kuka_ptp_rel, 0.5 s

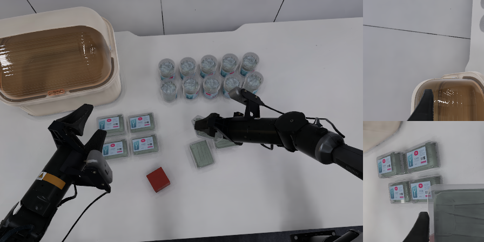R joints 23 96 -45 77 27 -34, 312 -67 146, 31 65 -69, -6 -71 -70, 80. L joints -13 58 -21 36 -21 48, 302 193 283, 87 -41 -27, -33 -8 -94, 77. Camera 85 28 845, 34 -3 -94, -9 -100 0

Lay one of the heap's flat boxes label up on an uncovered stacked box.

R: PTP_REL {A1 -0.46, A2 -3.76, A3 0.08, A4 6.45, A5 12.29, A6 11.78}
R: GRIP(74.2)
L: PTP_REL {A1 2.62, A2 3.66, A3 -0.09, A4 13.40, A5 -12.75, A6 8.44}
L: GRIP(78.5)
